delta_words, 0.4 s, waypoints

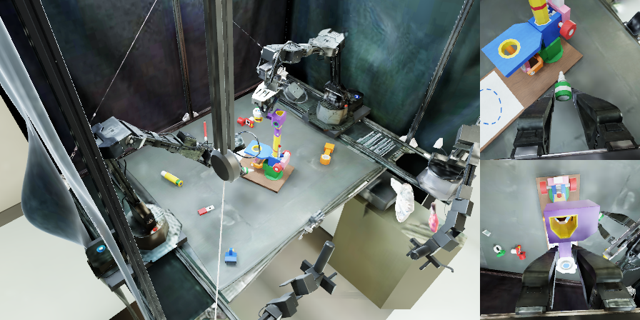R 89 727 953, 2 100 -1, -56 0 -83, 18. L 5 911 858, 69 67 28, 32 6 -94, 23. Camera 1017, 0 71 71, 100 0 0

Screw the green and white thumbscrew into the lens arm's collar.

R right 0 close 18 L right 35 up 66 near 12 tipaway 1 ccw 25 tipright 10 close 23
